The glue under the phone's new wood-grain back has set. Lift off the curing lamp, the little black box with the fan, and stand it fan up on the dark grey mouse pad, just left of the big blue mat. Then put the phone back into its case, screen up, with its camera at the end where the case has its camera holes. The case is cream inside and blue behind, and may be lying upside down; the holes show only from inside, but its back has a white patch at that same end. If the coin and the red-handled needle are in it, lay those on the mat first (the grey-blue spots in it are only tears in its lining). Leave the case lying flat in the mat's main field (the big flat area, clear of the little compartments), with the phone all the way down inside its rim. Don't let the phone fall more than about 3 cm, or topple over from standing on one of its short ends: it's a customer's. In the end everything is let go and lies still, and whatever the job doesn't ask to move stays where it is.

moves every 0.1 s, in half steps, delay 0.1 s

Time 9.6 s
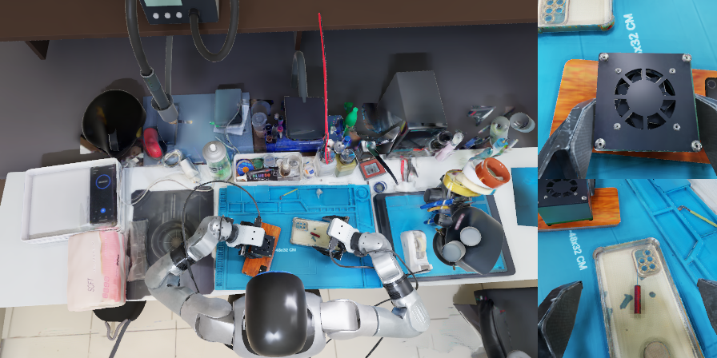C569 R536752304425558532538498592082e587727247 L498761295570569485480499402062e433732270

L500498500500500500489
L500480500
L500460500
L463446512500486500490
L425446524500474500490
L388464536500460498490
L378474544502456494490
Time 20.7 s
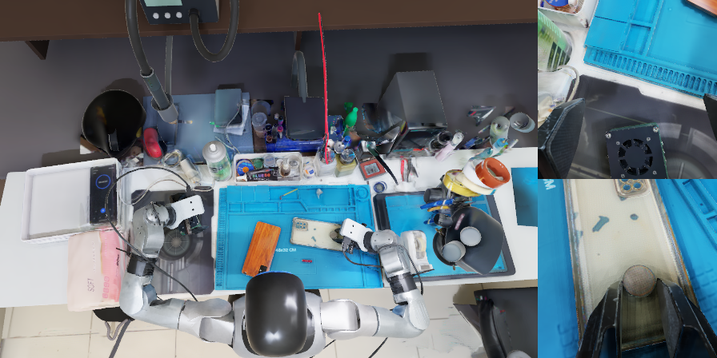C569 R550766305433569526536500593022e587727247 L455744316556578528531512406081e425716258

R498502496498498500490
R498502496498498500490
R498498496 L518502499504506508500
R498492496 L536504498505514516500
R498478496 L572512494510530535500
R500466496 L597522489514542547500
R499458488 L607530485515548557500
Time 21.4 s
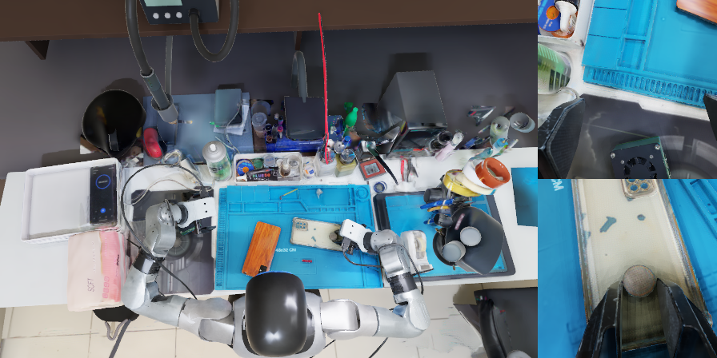C569 R550764303432570523535503594022e587726246 L467743316548584526512523403081e428716265

R495458474504496500490 L605534483515548559500
R492468454504492500490 L591536483515550557500
R491474445506490500490 L577536482513552553500
R489480441508490502490 L559536481512556547500e553462551
R489482443510490501490 L549530480510562543500e546460538
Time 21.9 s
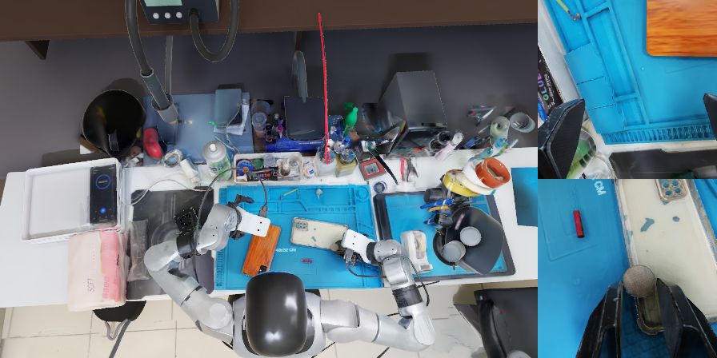C569 R549760291431569519531505595022e587723238 L490747313524594524460532414081e439713282

R492492452510490499490 L537532474506568538500
R492498460508490496490 L533534472500570534500
R495510476506492498490 L519524477503572528500
R497518486504496498490 L513520477503574524500e512480505
R498522496 L505518476501578522500e506476500
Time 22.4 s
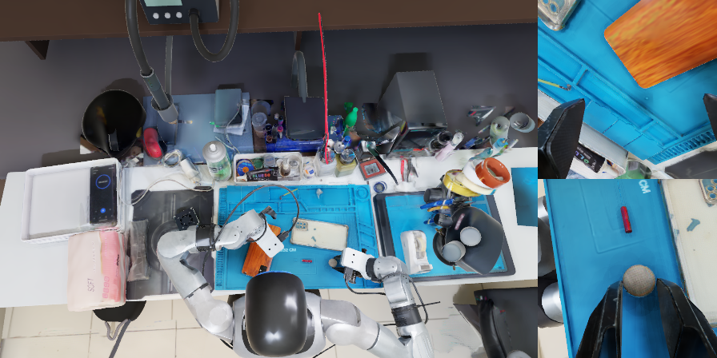C569 R547760283430569518526501597022e584724229 L496752307513598518416520450081e446708287

R500520498 L503520472497578522500
R502516500 L500524466493578522500
R502512500 L500520468495578522500
R502510502 L499516474497572520500
R500510502 L499514478497568518500e524480509
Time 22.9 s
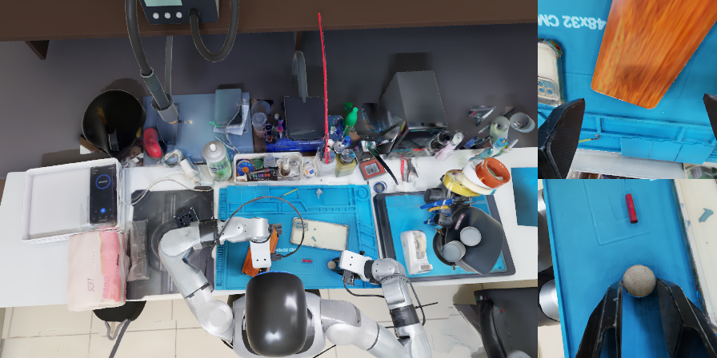C569 R547764282430569517525502597022e584725228 L498755301507599511400506505081e448705288

R500510502 L497512484497550514500e520474505
R500508500 L495512486495534512500
R502504500 L495512488496516506500
R500502502 L498506494498506504500
L498504498
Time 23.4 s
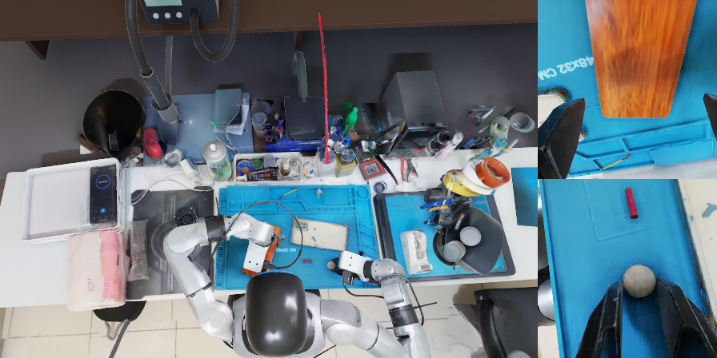C569 R547765282430569517525501597022e584726229 L497756299503600509404500529081e451703289

L498504498
hold
hold
hold
hold
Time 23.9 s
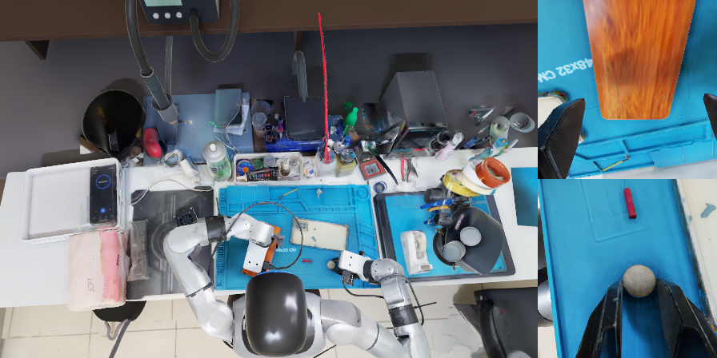C569 R547765282430569518526501597022e584726229 L497757299502600509404499529081e451703289

hold
hold
R500500500500500500518
R500498500500500500518
R500478500500500500512 L502506500
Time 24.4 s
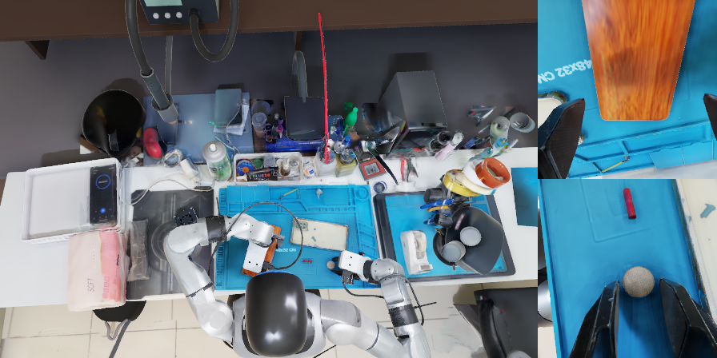C569 R547765283430569518526501597038e584725229 L497757299502600509404499529081e451703289

R500458500 L502512498e504488498
R486414509504498508500 L504524498500498498500e506494500
R473382519505498518500 L502534496
R461360528507498526500 L502534494
R454354530508498530500 L500528496
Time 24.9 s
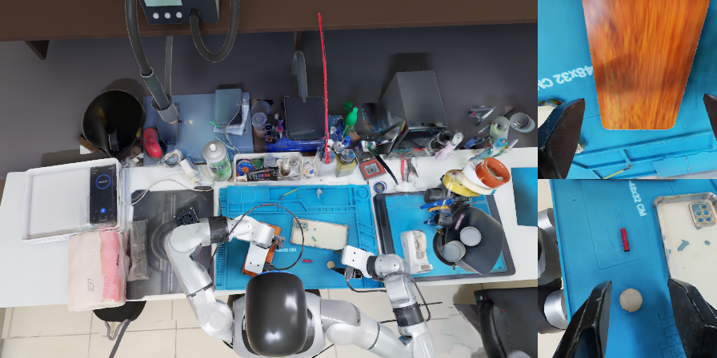C569 R544747286425563520525500597039e586720232 L498761298502600508404500529081e452703289

R457366528507498528500 L500522498
R461378524505500526500 L500522498
R475410519503502520500 L500518500
R483436513501504516500 L498514500
R493466510501504510500 L498508498
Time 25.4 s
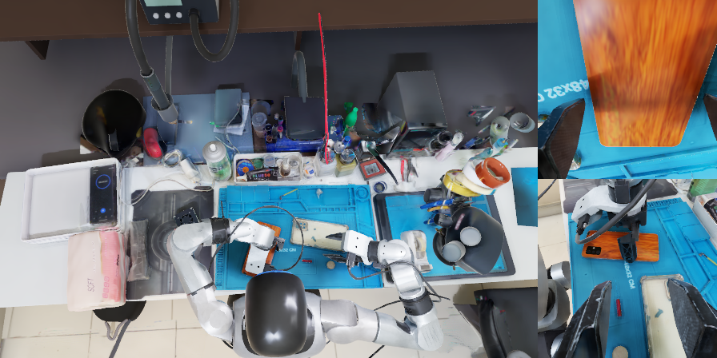C569 R536724290416550520523500597039e588715241 L498765298502600509404500529081e453705290

R498482506 L500506498
R502492504
R504494504
R504494504
R504494504
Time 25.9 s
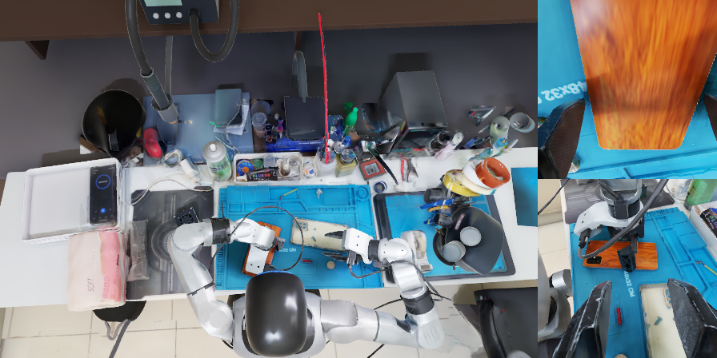C569 R535723291415548520523500597039e588714241 L498766298502600509404500528081e453706290

R502494504
R502496502
hold
hold
hold
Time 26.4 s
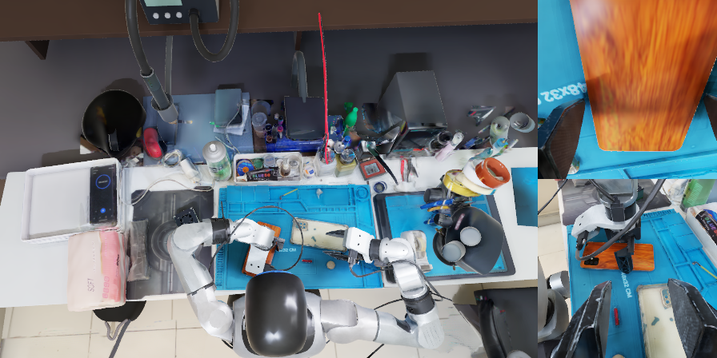C569 R536722291415548522524500597039e588714242 L498766298502600509404500528081e453706290

hold
L500500500500498500479
L500500500500498500479
L500500500500498500487
L500500500500500500487
L500500500500500500487
L500486500
L500474500
L500466498
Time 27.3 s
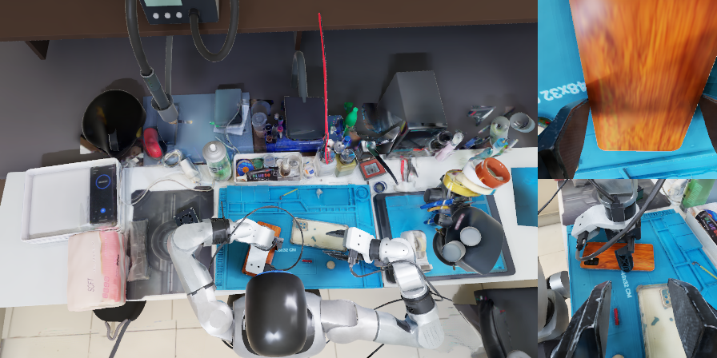C569 R536722291415548522524500597039e588714242 L498765298502600509404499527074e453705290

L502466498
L502478498
L502486498
L500492500
L500492502
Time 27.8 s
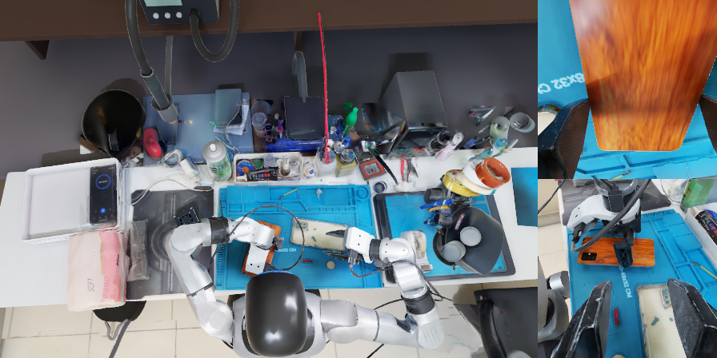C569 R536722291415548522524500597039e588714242 L498761298502600508404499528074e452703290

L502492502
L502494502
L502494502
hold
hold
